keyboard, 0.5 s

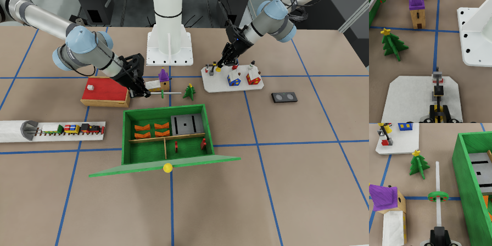R -138 606 417, 47 88 3, 5 0 -100, 17. L 216 623 622, -50 87 -6, -12 0 99, 16. Camera 707, 4 91 42, 100 -5 0

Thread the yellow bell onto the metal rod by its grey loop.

R> x16 L> d5 r8 w1 x16
